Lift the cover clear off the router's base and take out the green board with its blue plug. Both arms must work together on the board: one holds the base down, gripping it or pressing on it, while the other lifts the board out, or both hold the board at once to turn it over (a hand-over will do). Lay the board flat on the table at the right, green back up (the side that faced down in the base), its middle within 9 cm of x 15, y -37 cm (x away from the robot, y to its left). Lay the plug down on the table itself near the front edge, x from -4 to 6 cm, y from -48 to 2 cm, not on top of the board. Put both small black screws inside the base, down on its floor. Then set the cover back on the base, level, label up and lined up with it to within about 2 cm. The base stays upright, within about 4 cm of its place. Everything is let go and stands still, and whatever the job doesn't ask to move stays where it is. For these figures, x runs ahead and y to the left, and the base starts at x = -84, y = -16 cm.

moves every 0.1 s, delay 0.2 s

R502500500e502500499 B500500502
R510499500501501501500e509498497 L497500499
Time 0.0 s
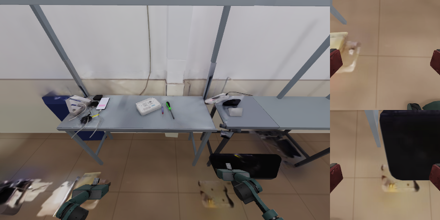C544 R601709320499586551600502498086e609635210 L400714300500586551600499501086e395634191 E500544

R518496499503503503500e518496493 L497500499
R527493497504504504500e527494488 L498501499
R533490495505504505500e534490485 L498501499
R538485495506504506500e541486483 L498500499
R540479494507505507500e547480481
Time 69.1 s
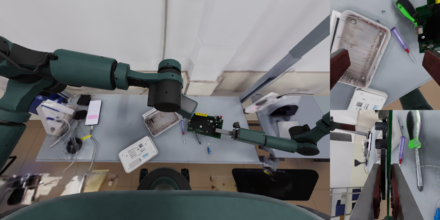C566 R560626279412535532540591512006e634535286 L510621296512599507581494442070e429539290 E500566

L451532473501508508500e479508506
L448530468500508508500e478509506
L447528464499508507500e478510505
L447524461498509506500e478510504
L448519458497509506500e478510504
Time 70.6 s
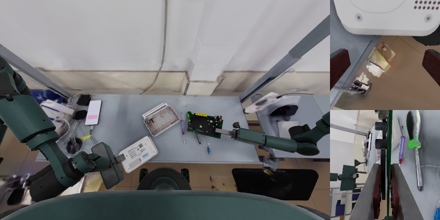C566 R560626279412535532540591512006e634535286 L445645242489599494555501417070e402550294 E500566

hold
hold
hold
R500501500521492492494
R500500499542484485494
R500500499545482484494
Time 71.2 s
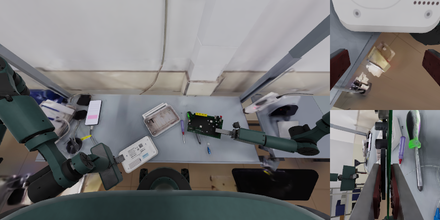C566 R560626279412535532545581537006e633535286 L444645242489599494555501417070e401551294 E500566

R500500500545482484494
R500500500545483484494
R500500500545483484494
R500500500545483484494
R500500500545483484494
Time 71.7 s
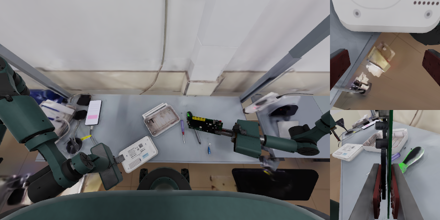C566 R560626279412535532538511592006e632535287 L444645242489599494555501417070e401551294 E500566

R500500500545482483494
R500500500545482483494
R500500500545483484494
R500501499545483484494
R500500499544483484494
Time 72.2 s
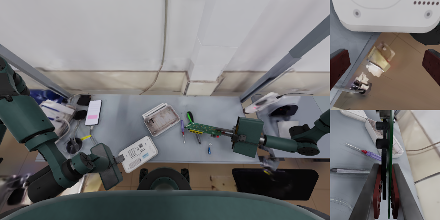C566 R560626279412535532495425566006e630535288 L444645242489599494555501417070e401551294 E500566

R500500500545482484494
R500500500524490491494
R500500500503499499494
hold
hold
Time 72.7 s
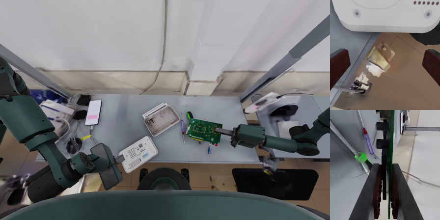C566 R560626279412535532467406512006e628536289 L444645242489599494555501417070e401551294 E500566

hold
hold
R503502501499502500494e501505500
R511507503498508502494e502516501
R523514505497515503494e505531500
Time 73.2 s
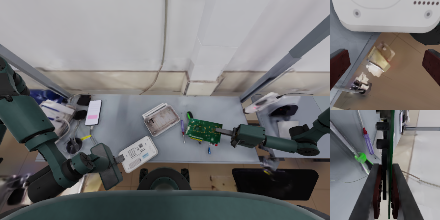C566 R560626279412535533468406513006e629539288 L444645242489599494555501417070e401551294 E500566

R535520504496520501494e506540498
R545522500497522499494e507545495
R550523495499522497494e508547492
R548520493500519496494e507542490
R540514491501514496494e505533490
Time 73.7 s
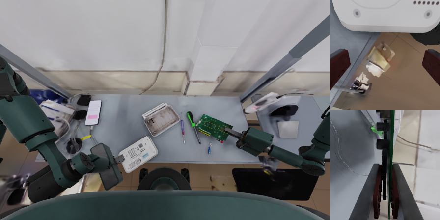C566 R580636281430536562476407527006e631555287 L444645242489599494555501417070e401551294 E500566

R524507493501508497494e503520493
R508503496e501506498
R502501499
hold
hold
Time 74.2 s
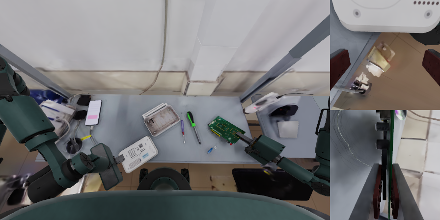C566 R592640278441539571475408530006e633567284 L444645242489599494555501417070e401551294 E500566

hold
hold
hold
hold
hold
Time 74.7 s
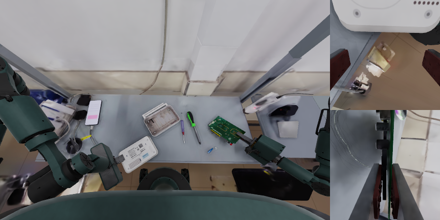C566 R592640278441539571475408530006e633567284 L444645242489599494555501417070e401551294 E500566

hold
hold
hold
hold
hold
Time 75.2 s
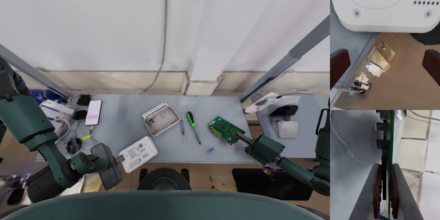C566 R592640278441539571475408530006e633567284 L444645242489599494555501417070e401551294 E500566

hold
hold
hold
hold
hold
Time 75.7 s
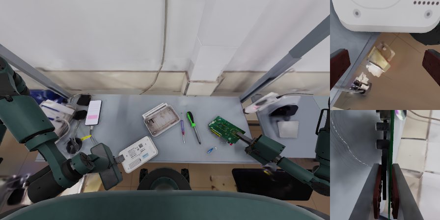C566 R592640278441539571475408530006e633566284 L444645242489599494555501417070e401551294 E500566

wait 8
R501506498495500496520
R503512496491500492520
R502508497494499494510
R502508497493499494500
R504512496490500492500
R503508497494500494500
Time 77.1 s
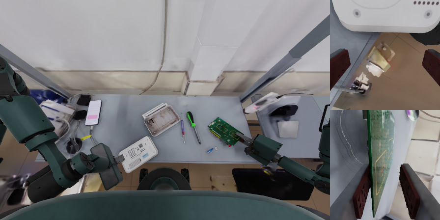C566 R593644276445552565466415540026e631561286 L444645242489599494555501417070e401551294 E500566

R502508497494500494500
R503512496490500492500
R502509497493500494500
R504502495
R508499491
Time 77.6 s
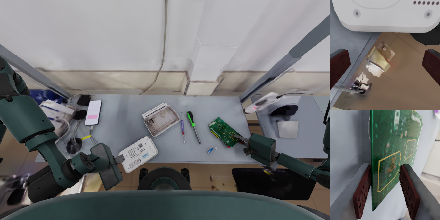C566 R595649274452567556456426551026e627555289 L444645242489599494555501417070e401551294 E500566

R510499490
R509499489
R509498489
R509498490
R505492495
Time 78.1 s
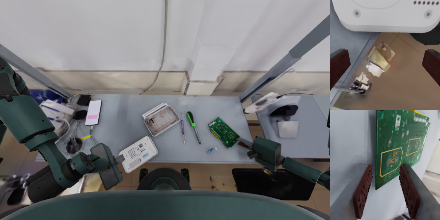C566 R599649269453568556456426552026e629555288 L444645242489599494555501417070e402551294 E500566

R501486498
R487480511500505497500
R474476521499511494500
R469475524499513494500
R469476524499512494500
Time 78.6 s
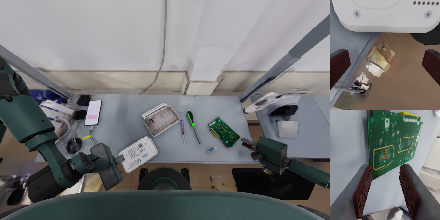C566 R595640272461570559457429556026e627548289 L444645242489599494555501417070e401551294 E500566

R469475524499512494500
R469475524499513493500
R469475523499513493500
R469475523499512494500
R469475523499512494500
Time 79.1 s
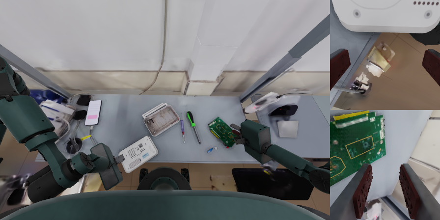C566 R579627285486575564464436567026e613529291 L444645242489599494555501417070e401551294 E500566

R469475523499512494500
R482486512500507497500
R495496502
hold
hold
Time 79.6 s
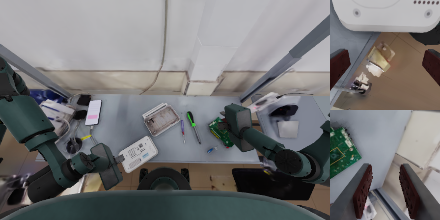C566 R567618293501576565469439573026e601515290 L444645242489599494555501417070e401551294 E500566

hold
R500501501e499500500
R501503504500504501500e498501501
R502506507500508503500e497503502
R502509511500512505500e497503502
R502511514500516507500e496504502
R502512516501519508500e495506503
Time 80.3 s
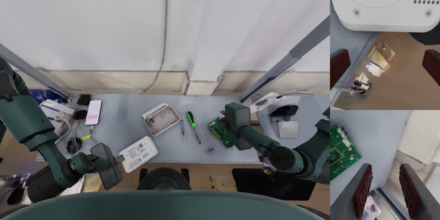C566 R569621297507576564484437576026e600516291 L444645242489599494555501417070e401551294 E500566

R502513518501522509500e494507503
R501514519501526512500e494506503
R499515518502529514500e492507503
R496516517502531515500e491509503
R494516515501534516500e492509503
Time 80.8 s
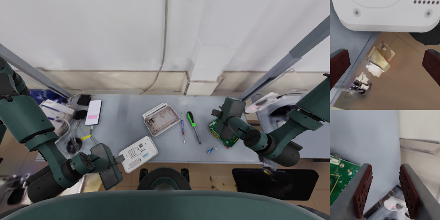C566 R569628306520577561530436571026e597519292 L444645242489599494555501417070e401551294 E500566

R491516513501536518500e493509503
R487516511502538519500e492510503
R484516508501539519500e491511503
R480516505500540519500e492510503
R476515503500541519500e492511503
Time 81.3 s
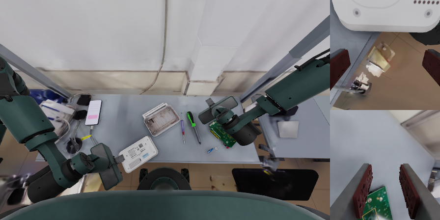C566 R564637313530584545586456525026e593524294 L444645242489599494555501417070e401551294 E500566

R473513501500541519500e492510502
R470511499499540518500e493509502
R467509499498539517500e493509502
R467507499497537517500e494508501
R467505498496534515500e495507501
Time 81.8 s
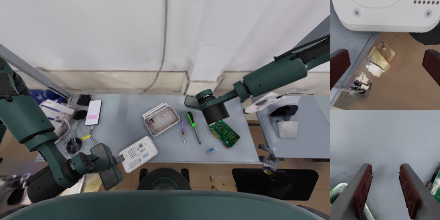C566 R547644313523595519583491446026e588530295 L444645242489599494555501417070e401551294 E500566

R468504499496532513500e494508501
R470502499496528512500e495507501
R474500500496524510500e496506501
R479500500496519507500e496505500
R485500500497513505500e497503500
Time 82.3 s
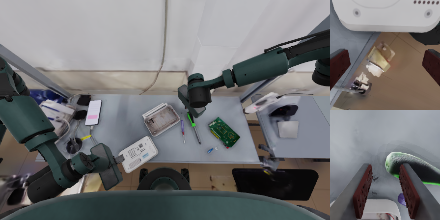C566 R531645313507600503544500410026e586533296 L444645242489599494555501417070e401551294 E500566

R491499501499508503500e499502500
R497499501e500501500
hold
hold
hold
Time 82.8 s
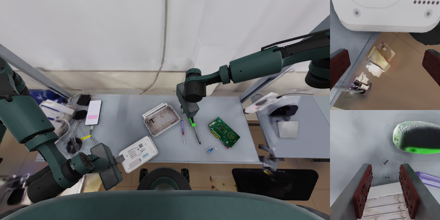C566 R528645313504600501534499406026e585536296 L444645242489599494555501417070e401551294 E500566

hold
R499510500e498507501
R499527499e494518501
R499529498e493520501
R499514498e497510500
R499502500
R500500500
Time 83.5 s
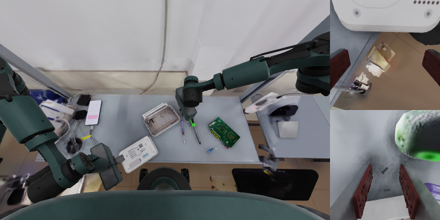C566 R527654312503600500534499406026e584540296 L444645242489599494555501417070e401551294 E500566

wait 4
R500501500
R499502501
R499502501
R500502500
R500503500
R500503500
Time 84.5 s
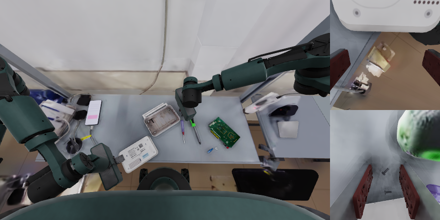C566 R527654312503600500533499406026e583541296 L444645242489599494555501417070e401551294 E500566

R499502500
R499502500
R500503500
R500500500
R500500500
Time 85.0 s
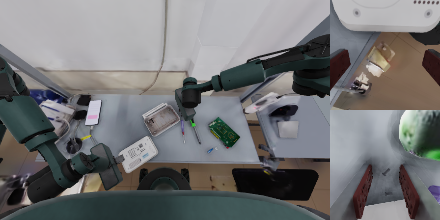C566 R527655312503600501533500406025e583542296 L444645242489599494555501417070e402551294 E500566

hold
R500500500
R500499499
hold
hold
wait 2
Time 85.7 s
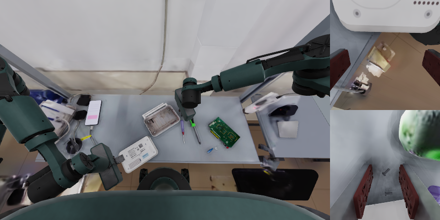C566 R527655312503600501534500406025e583542296 L444645242489599494555501417070e401551294 E500566

R500500500500500500474
R500500500500500500475
R500500500500500500489
R500500500500500500494
R500501500500500500494
R500501500500500500494
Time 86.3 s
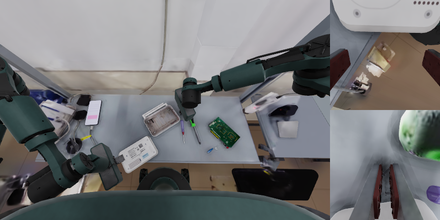C566 R527655312503600501534500406006e582540296 L444645242489599494555501417070e401551294 E500566

R500482500
R500464500
R487468498502492498494
R475478495504484496494
R469480492504483496494
R469480493504484495494
R482489496502491497494
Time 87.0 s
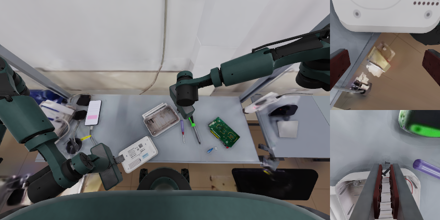C566 R519641310508600506550501413006e577534294 L444645242489599494555501417070e401551294 E500566

R495497499
hold
hold
hold
R496513499502491498494e489506497
